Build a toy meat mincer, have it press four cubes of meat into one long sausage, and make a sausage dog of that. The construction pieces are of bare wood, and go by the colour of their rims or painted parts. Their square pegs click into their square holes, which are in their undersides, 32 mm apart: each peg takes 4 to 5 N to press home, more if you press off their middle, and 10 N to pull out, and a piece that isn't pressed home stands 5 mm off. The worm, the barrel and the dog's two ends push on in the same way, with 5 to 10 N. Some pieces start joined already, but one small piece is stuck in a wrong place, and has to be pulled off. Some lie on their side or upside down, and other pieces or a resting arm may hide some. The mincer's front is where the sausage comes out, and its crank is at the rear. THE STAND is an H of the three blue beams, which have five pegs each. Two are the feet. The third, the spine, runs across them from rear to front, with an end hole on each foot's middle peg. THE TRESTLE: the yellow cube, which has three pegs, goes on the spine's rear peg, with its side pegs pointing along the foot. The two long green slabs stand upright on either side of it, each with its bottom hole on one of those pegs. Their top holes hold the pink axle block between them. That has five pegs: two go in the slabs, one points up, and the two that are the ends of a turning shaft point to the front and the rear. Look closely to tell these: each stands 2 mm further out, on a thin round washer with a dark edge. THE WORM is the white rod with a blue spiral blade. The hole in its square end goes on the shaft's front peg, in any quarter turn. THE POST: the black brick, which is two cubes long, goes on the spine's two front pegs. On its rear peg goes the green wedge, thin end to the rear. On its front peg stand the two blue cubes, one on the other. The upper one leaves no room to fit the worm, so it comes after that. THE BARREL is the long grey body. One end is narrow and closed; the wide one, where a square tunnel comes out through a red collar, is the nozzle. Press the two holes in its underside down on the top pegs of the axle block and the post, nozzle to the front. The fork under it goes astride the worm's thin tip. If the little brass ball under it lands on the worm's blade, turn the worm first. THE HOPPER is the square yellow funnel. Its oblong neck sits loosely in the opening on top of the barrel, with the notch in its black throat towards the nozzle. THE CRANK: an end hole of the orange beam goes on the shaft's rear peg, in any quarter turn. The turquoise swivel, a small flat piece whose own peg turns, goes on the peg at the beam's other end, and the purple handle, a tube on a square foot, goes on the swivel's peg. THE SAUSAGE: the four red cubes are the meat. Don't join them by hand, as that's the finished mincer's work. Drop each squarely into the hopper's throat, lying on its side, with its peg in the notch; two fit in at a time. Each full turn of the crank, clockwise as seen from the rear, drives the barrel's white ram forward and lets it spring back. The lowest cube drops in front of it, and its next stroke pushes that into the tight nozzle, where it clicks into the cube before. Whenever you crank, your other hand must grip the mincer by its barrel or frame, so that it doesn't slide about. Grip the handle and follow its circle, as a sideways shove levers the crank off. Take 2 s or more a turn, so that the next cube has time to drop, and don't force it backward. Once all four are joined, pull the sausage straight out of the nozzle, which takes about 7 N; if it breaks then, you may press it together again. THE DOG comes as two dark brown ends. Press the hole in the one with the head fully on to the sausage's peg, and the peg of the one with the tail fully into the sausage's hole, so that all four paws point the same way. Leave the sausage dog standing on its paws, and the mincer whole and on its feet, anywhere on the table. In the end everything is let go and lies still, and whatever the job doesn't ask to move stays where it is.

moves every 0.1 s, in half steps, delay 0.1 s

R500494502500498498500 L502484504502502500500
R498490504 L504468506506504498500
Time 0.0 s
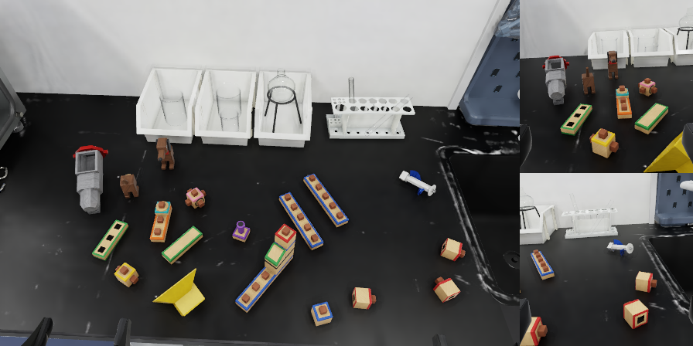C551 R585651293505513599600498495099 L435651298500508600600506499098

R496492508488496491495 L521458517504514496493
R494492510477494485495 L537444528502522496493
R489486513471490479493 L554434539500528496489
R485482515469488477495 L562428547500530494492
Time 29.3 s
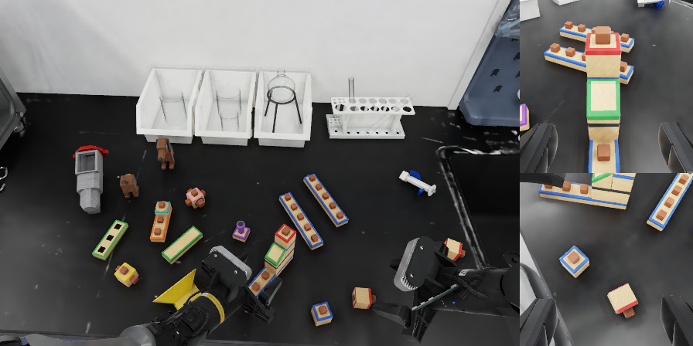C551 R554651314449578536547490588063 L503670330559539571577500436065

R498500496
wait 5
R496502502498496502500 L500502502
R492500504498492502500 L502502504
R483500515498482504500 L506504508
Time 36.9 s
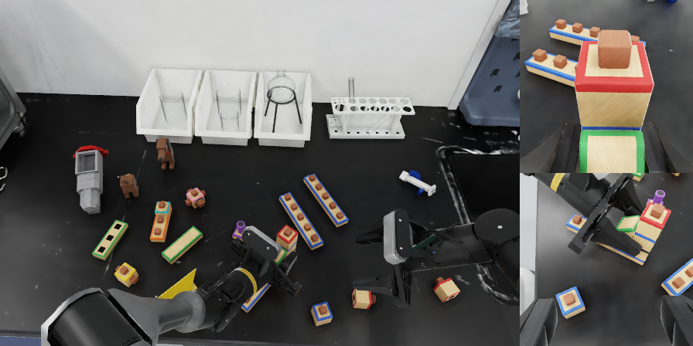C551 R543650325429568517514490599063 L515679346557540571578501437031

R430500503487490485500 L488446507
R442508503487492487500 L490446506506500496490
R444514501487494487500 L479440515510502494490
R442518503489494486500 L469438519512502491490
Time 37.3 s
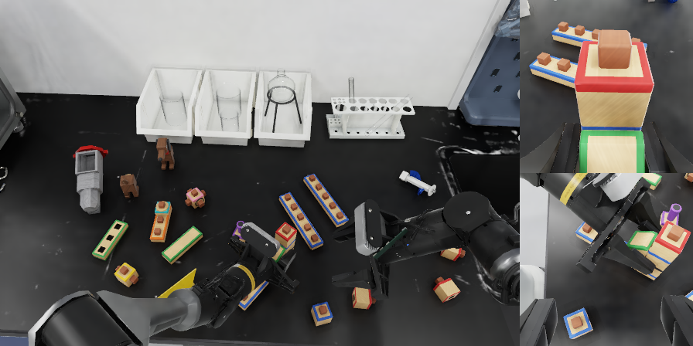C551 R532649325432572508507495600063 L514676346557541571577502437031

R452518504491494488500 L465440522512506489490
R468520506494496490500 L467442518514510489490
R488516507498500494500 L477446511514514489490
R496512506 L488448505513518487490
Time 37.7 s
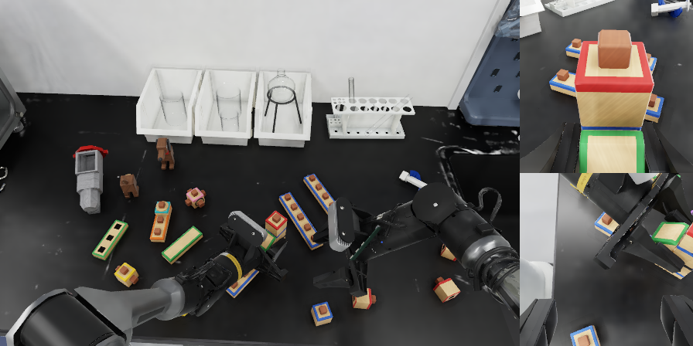C551 R526650325434575502504500600063 L509671350562536570574503433031

R500510506 L500448498511520487490
R500510506 L506448494511522487490
R500508506 L512450489510524490490
R500508506 L516448489509526488490
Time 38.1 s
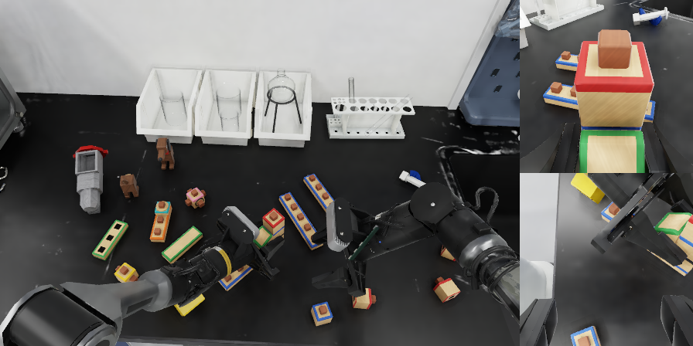C551 R526650325434575502504500600063 L509668349571532562565503424031

R500508506 L517452485508528490490
R500508506 L517460481506528492490
R500508506 L515470477504528494490
R500508506 L513476475500528496490
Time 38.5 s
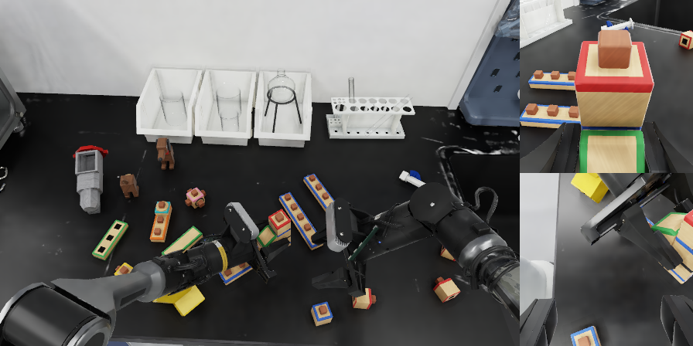C551 R526651324435576502503500600063 L512665346582529549550505414031

R500504506 L511484471498530498490
R500502508 L511490469496530498490
R502502508 L512496465494530500490
R502502508 L512500461492530504490
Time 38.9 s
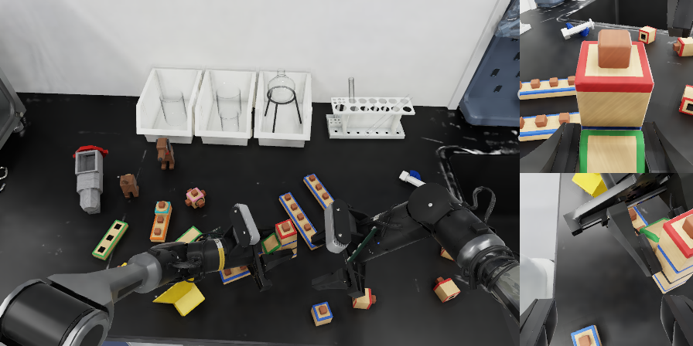C551 R526651324435576501503500600063 L515665339590532531531505405031

R500502508 L514502459490530506490
R502502508 L512504463490526506490
R502502508 L509502474492518504490
R502502508 L509500480492512502490
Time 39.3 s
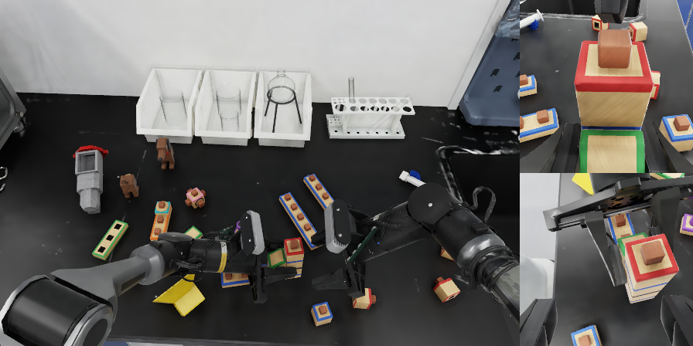C551 R526651324435576501503500600063 L517668331592538511511503401031

R500502508 L507498488494508502490
R500502508 L508496492494506502490
R502502508 L508496494494504500490
R500502508 L510496496494502500490
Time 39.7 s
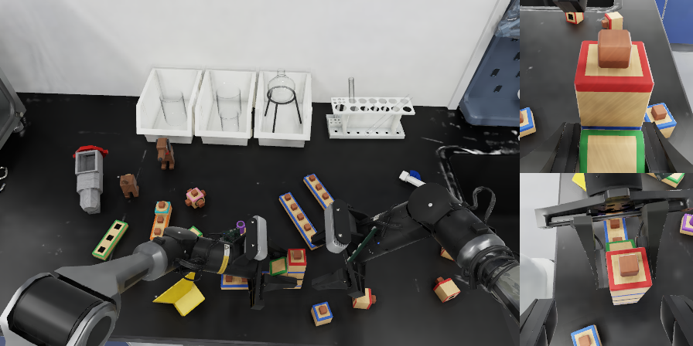C551 R526651324435576501503500600063 L518669327591541501501502400031

R500502508 L508494500
R500502508 L508494502496496498490
R500502508 L508494502496498498490
R500502508 L506492506496496498490
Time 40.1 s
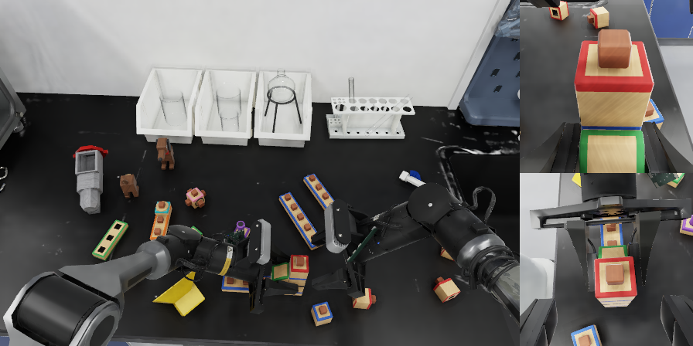C551 R526651324435576501503500600063 L519670325590543496496501400031

R500502508 L504490510496492498490
R502502508 L505488512496490496490
R502500508 L505488514496488496490
R500500508 L505486514496488496490
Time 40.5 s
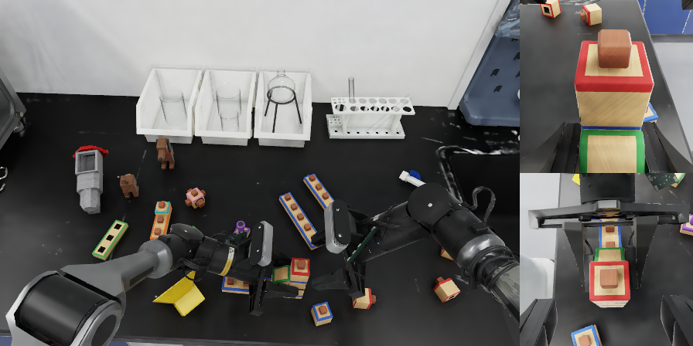C551 R526651324435576501502500600063 L519671324590544495494500400031

R500500508 L505486516496488494490
R500500508 L505486516498488494490
R500500508 L505486516498488494490
R500500508 L505486516498488496490
R500500506 L505486516498488496490
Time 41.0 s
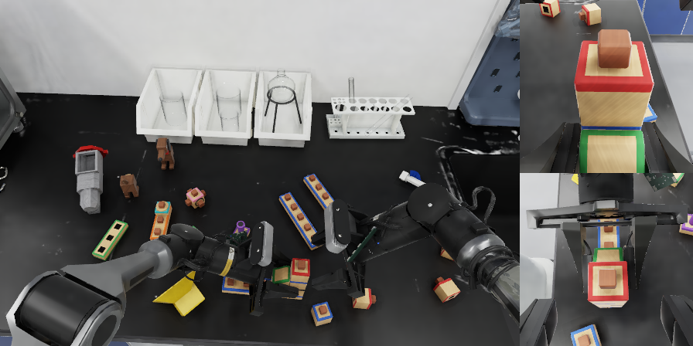C551 R526651325435576502503500600063 L519671324590544494494500400031

R500500504 L505486516498488494490
L503486518498488494490
L503486518498488494490
L503486518498488494490
R498502500 L503486518498488496490
R498504500 L503486518498488496490
R492512500500500502500 L503486518498488494490
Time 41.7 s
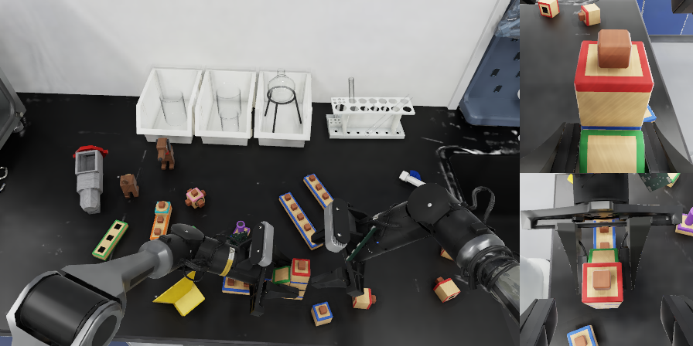C551 R525651325435576503504499600063 L519670324590544494493500400031

R486518501500502504500 L503486518498488494490
R482522499500502506500 L503486518498488494490
R480520499500502508500 L503488518498488494490
R482514499500500508500 L503488518498488496490
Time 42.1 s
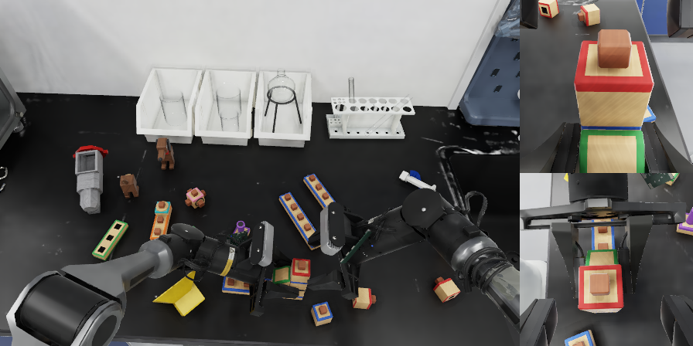C551 R524655325434575504505499600063 L519670323590544494493500400031

R486510501500500506500 L503488518498488496490
R486508501502500506500 L503486518498486494490
R486510499502500506500 L503488518498486494490
R486510499500500506500 L503488518498488496490
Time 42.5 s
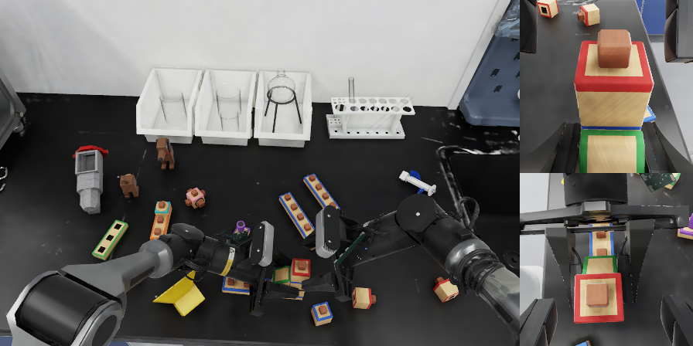C551 R522657326433574505506498600063 L519670324590544494493500400031

R488508499500500506500 L503488518498488496490
R490506496 L503486518498486494490
R494502496 L503488518498486494490
R496500496 L503488518498486496490
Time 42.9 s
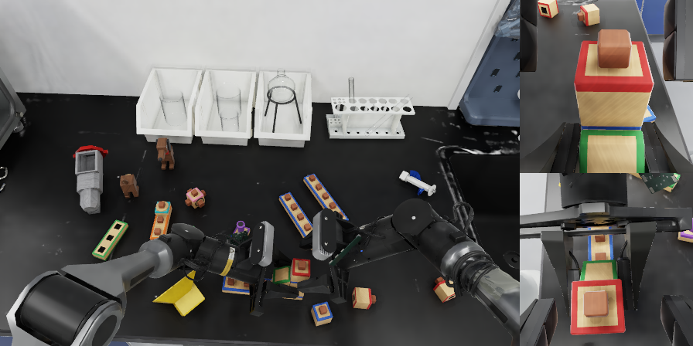C551 R520658326432573506507498600063 L519670324590544494493500400031

R496498496 L503488518498486496490
R498498496 L503488518498486494490
R498498496 L503488518498486494490
R498498496 L503488518498486496490
R498498496 L503488518498486496490
R498498496 L503488518498486494490
R498500496 L503488518498486494490
L503488518498488496490
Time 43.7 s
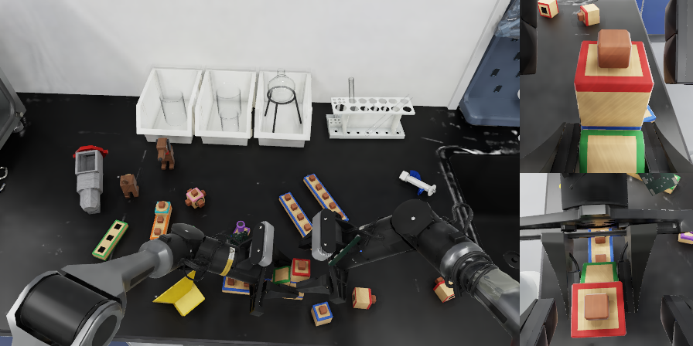C551 R520658326431572506507498600063 L519670324590544494493500400031

L503488518498486496490
L503486518498486494490
L503488518498486494490
R500498498500500500460 L503488518498486494490
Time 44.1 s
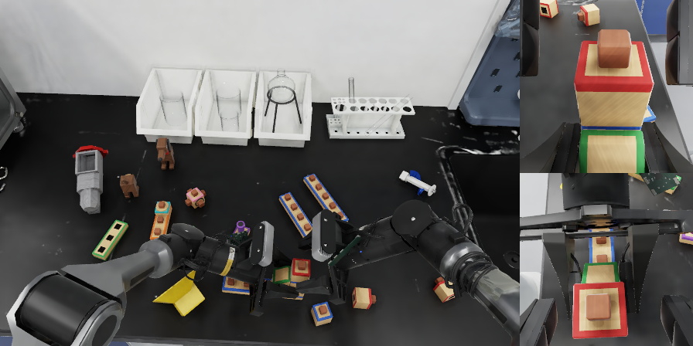C551 R520658326431572506506498600063 L519670324590544494493500400031

R500498498500500500460 L503488518498486496490
R500498500500500500460 L503488518498486496490
R502498504502502500470 L503488514498488494490
R502498504502502500471 L503486514498488494490
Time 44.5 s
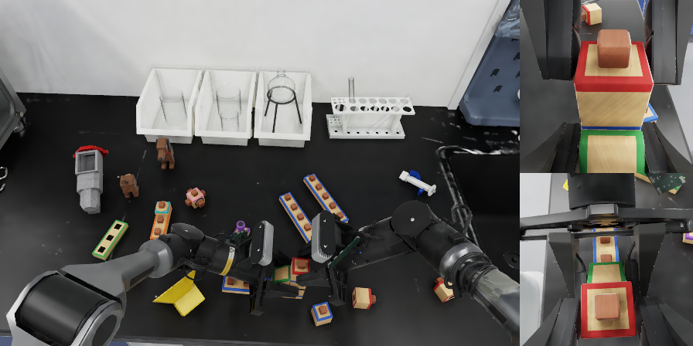C551 R520659325431572505506499600031 L519670324590544494494500400031

R502498504502502500471 L503486514498488494490
R502498504 L503488514498488494490
R502498504 L505486514498488494490
R502496504 L503486514498488494490
R502496504 L503486514498488494490
R500498502 L505486514498488494490
R500496504 L503486516498488494490
R502496504 L503486514498488494490
R502496504 L505486514498488494490
R500496504 L505486514498488494490
R500496502 L503486514498488494490
R500496504 L503486514498488494490
R502496504 L505486514498488494490
R502496504 L503486516498488494490
R500496504 L503486514498488494490
R500496504 L505486514498488494490
R502496504 L503486514498488494490
R502496504 L503486514498488494490
R500492504 L503486514498488494490
R500488504 L505486514498488494490
R500480506 L503486514498488494490
R500472506 L503488514498490496490
R500466506504502498490 L503488514498490496490
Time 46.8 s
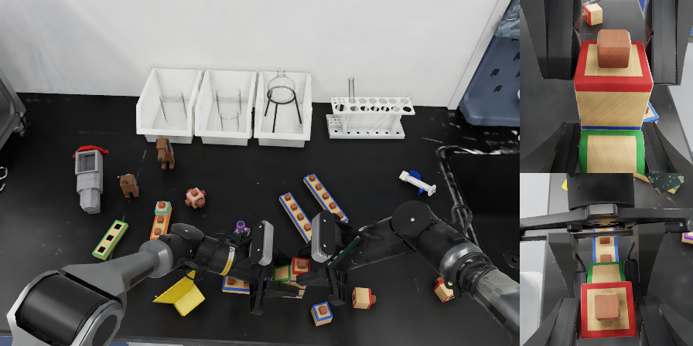C551 R520658325431573505506499600031 L519670324590543495494500400031

R498460506 L503490512498490496490
R498456508 L501492512498490496490
R496452508506504500490 L501494512498490498490
R496446508506504502490 L499498512498490500490
